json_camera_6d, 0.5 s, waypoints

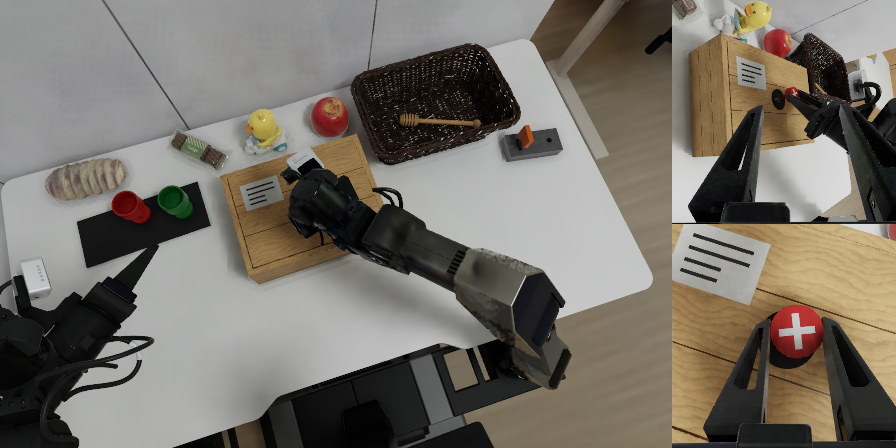R -50 -54 758, -43 -35 83, 80 -58 17, 29. L -246 42 570, 37 -71 60, 59 -32 -74, 46. Camera 855, 0 -27 -96
{"right": {"position": [-0.050, -0.054, 0.758], "rotation": [-0.422, -0.737, -0.528, 0.795, -0.581, 0.174], "gripper": 0.029}, "left": {"position": [-0.246, 0.042, 0.570], "rotation": [-0.719, -0.626, -0.302, 0.589, -0.318, -0.743], "gripper": 0.046}}

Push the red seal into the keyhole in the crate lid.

{"right": {"position": [-0.052, -0.048, 0.756], "rotation": [-0.419, -0.732, -0.537, 0.791, -0.585, 0.181], "gripper": 0.000}, "left": {"position": [-0.247, 0.041, 0.571], "rotation": [-0.716, -0.631, -0.299, 0.588, -0.313, -0.746], "gripper": 0.046}}
